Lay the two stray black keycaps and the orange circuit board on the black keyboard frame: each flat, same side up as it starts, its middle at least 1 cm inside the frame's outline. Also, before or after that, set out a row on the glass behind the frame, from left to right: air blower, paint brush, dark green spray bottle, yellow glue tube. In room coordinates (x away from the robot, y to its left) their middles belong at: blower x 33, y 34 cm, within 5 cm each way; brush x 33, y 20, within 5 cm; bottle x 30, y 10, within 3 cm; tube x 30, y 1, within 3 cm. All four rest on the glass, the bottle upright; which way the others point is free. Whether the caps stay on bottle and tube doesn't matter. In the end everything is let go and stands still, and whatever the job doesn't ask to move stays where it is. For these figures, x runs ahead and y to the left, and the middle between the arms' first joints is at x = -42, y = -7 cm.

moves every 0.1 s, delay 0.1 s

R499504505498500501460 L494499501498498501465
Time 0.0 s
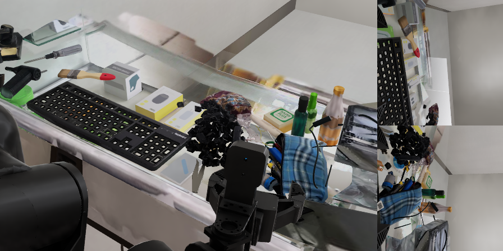C536 R529626389534527590594499466094e452649292 L392629483576528559562498421095e324649378

R499509511496501502460 L488497502497496502465
R497514520488501505460 L478493507494490506470
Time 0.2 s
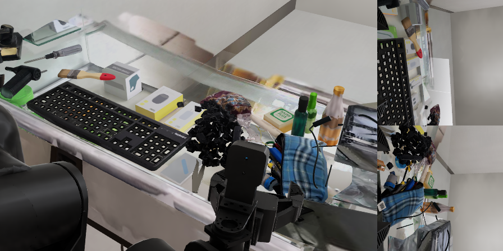C536 R529627390534530589594499465083e455649293 L390629483574530560563497423083e324650380

R495518525480501509469e587494528 L471494510489486509485e492499564
R495509527486499505486e580483515 L471491517488483511500e454469576
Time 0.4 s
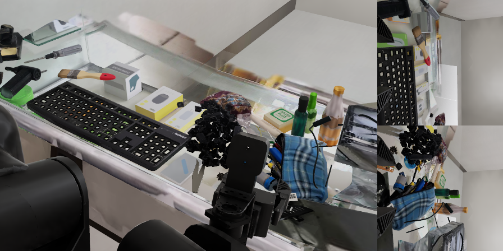C536 R528632394533540585593501464055e464649296 L386630484568538562569494428062e324650387

R501511513480502507494e595457501 L476497514491487509500e452466550
R501515514472503510500e617412482 L468501517485482512500e421431544
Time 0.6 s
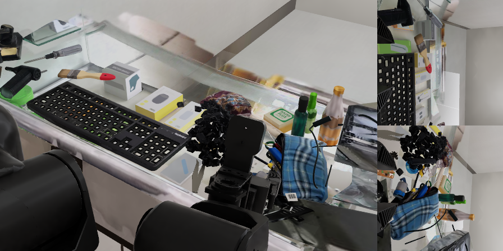C536 R527634399531547583593502464046e477647298 L384629486563542565574494433060e320648396

R499519516464504515500e632370484 L467505524480476516500e413407550
R496522517460505517500e628351500 L467515531474471518500e421392562
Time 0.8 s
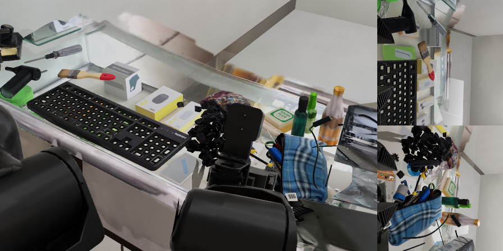C536 R526634404528552581594501467045e489639297 L382628489557546568578495437060e312641401

R509530499458512517500e602361509 L473520524475475515500e444411552
R523538487456517516500e573393529 L477534529473474517500e464415559
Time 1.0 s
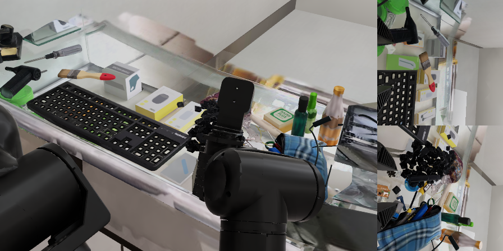C536 R520634411519562576596504472045e506624297 L379627493548554570584495446060e301629408

R531533481461517510500e544432538 L484530520480482513500e482442543
R525528492463514511500e530463563 L494530519486487511500e497455538
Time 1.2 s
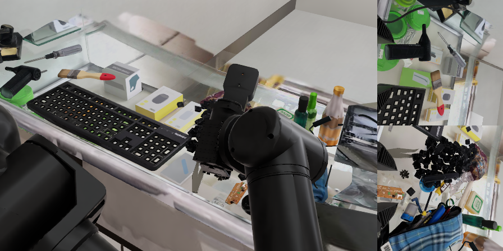C536 R521639411517579559594505465045e518609302 L376632499530568566592496461060e295615418

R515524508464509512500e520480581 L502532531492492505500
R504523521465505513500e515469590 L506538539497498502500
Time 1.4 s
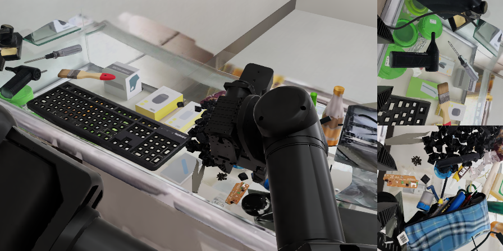C536 R524645409514591539590504457045e522604312 L375638504521575563595499469060e295607425

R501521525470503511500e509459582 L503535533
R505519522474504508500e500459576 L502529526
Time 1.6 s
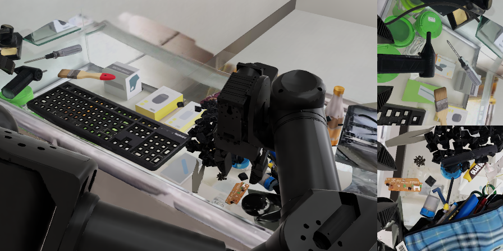C536 R523649414505598520589505454045e525600328 L377645512520576562595499470060e296602430

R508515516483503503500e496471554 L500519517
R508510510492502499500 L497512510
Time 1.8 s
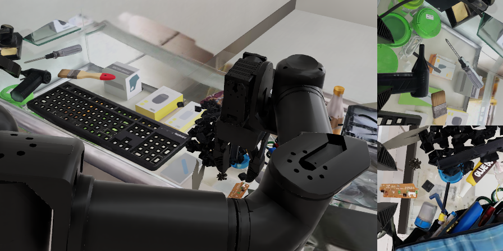C536 R523653418499600504588502452045e525593341 L377650516520576562595499470060e297600433

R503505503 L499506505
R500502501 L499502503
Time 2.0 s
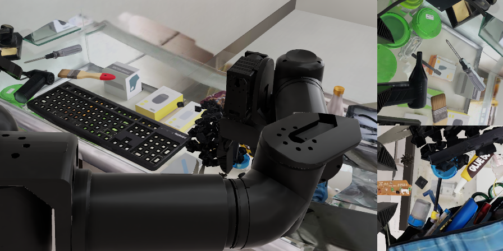C536 R524655419500600500587500451045e524591346 L377652518520576561595499470060e297599434

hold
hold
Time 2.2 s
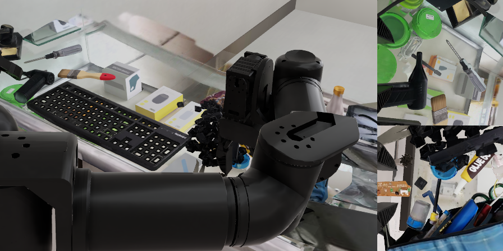C536 R524655419500600499587500451045e524591346 L377653518520576561595499470060e297598434

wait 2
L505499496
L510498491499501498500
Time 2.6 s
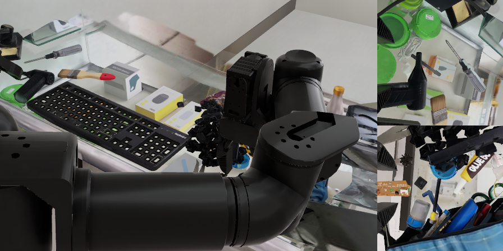C536 R524655419500600499587500451045e524591346 L377652518519576562596499471060e297598434

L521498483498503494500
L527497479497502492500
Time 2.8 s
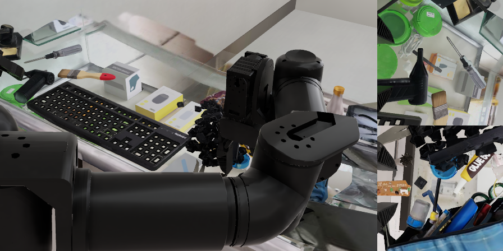C536 R525655419500600499587500451045e524591346 L380652516522576561595497470060e297598434

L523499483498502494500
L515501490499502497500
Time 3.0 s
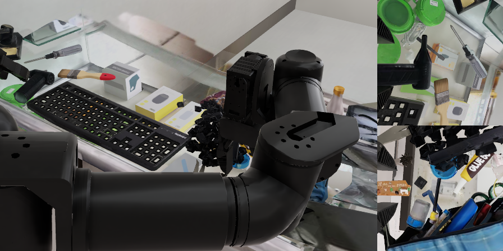C536 R525655419500600499587500451045e524591346 L385651512527576559595491469060e297599434

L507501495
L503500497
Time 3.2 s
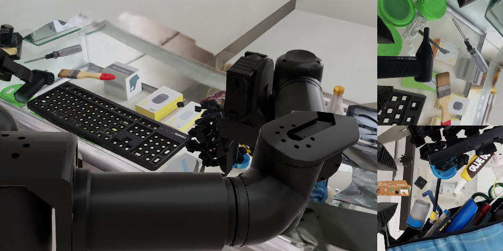C536 R525655419500600499587500451045e524591346 L387652511528576559594490468060e297599434

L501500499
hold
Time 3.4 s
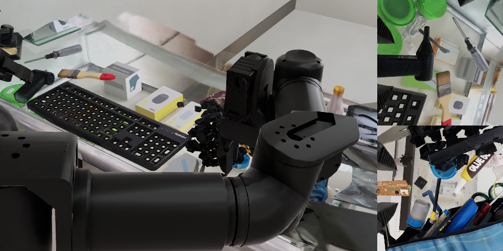C536 R525655419500600499587500451045e524591346 L387652511529576558594490468060e298599434

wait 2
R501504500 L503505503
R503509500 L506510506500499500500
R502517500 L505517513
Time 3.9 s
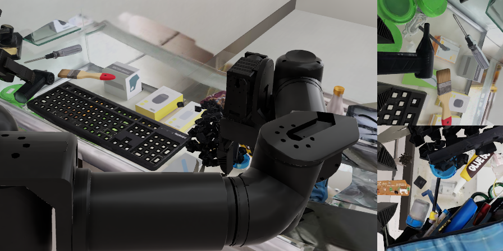C536 R525656419500600499587499451045e524591347 L389653511529576558594489468060e298597435

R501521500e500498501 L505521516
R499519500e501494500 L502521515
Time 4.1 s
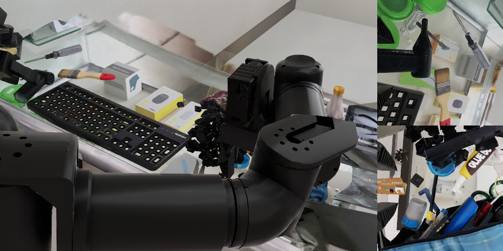C536 R525660420500600499587500451045e524592347 L391656514529576558594488468060e300591439

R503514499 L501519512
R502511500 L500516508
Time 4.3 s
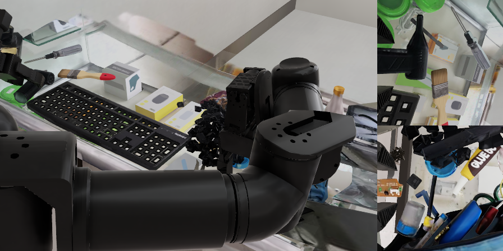C536 R525663420500600499587500451045e524591347 L392659517529575559594488468060e303584443

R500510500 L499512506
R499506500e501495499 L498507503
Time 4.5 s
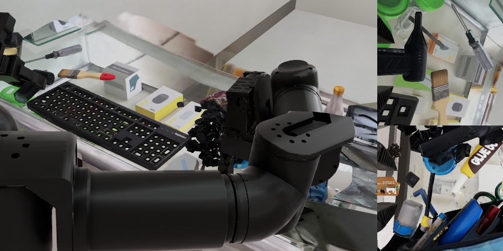C536 R526665420500600499587500451045e524591347 L393662518529576559594489468060e306579446

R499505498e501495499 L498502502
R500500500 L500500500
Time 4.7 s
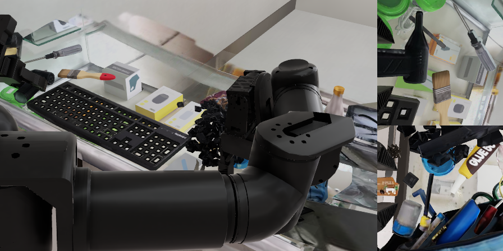C536 R525665420500600500587500451045e524591348 L392663519528576558594489468060e307578447

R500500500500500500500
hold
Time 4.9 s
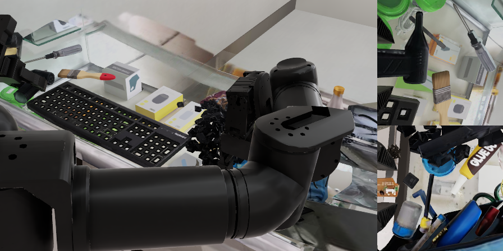C536 R525665420500600499587500451045e524590348 L392663519528576558594489468060e307578447

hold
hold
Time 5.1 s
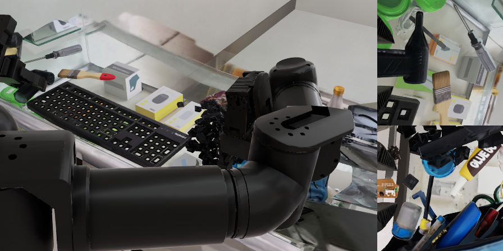C536 R525665420499600500587500452045e524590348 L392663519528576558594489468060e307578447

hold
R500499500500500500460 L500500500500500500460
